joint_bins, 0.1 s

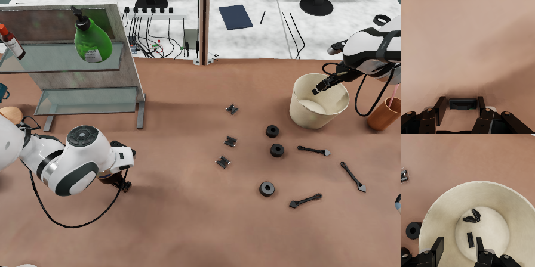R joints 3 20 0 -113 26 142 -46, 660 -438 172, 19 28 -94, 52 -84 -14, 49. L joints -38 14 3 -155 2 168 -9, 328 295 10, 1 0 -100, -47 -88 0, 49. Camera 14 2 887, 53 0 -85, 2 -100 1

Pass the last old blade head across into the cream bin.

128 127 130 130 131 121 130 138 129 128 127 128 127 128 129 23
